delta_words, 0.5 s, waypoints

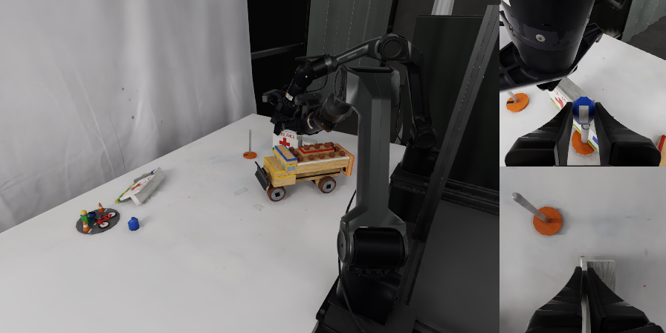R 102 397 1025, -31 93 21, 58 2 81, 5. L 174 364 959, -16 49 86, 98 0 18, 23. Camera 497, 0 47 88, 100 0 0

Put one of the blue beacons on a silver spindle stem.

R right 0 close 5 L right 2 down 2 near 1 tipaway 0 close 23
